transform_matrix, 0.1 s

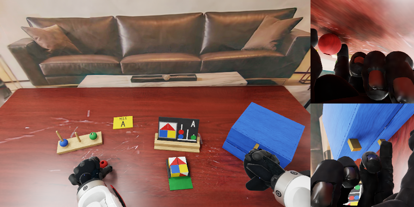R 409 -356 101, 19 -68 -71, -91 -39 13, 25, tips -53 -138 167, -25 -167 161, -30 -151 102, -14 -149 95, -3 -130 70. L 469 191 9, 64 -30 -71, 42 91 0, 40, tips -32 132 202, -15 171 193, -1 133 118, 2 131 100, 14 126 83. Camera 165 -9 616, 73 1 -68, 1 -100 0
right matrix: 0.364 -0.912 0.189 0.409 -0.626 -0.390 -0.675 -0.356 0.689 0.128 -0.713 0.101; gripper: 0.025; thumb: -0.053 -0.138 0.167; index: -0.025 -0.167 0.161; middle: -0.030 -0.151 0.102; ring: -0.014 -0.149 0.095; little: -0.003 -0.130 0.070
left matrix: -0.644 0.422 0.638 0.469 0.300 0.907 -0.297 0.191 -0.704 0.000 -0.710 0.009; gripper: 0.040; thumb: -0.032 0.132 0.202; index: -0.015 0.171 0.193; middle: -0.001 0.133 0.118; ring: 0.002 0.131 0.100; little: 0.014 0.126 0.083

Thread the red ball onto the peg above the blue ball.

right matrix: 0.363 -0.912 0.189 0.409 -0.626 -0.389 -0.676 -0.356 0.690 0.128 -0.712 0.101; gripper: 0.028
left matrix: -0.641 0.424 0.640 0.471 0.301 0.906 -0.298 0.190 -0.706 0.001 -0.708 0.010; gripper: 0.043; thumb: -0.031 0.132 0.202; index: -0.014 0.170 0.193; little: 0.014 0.126 0.084
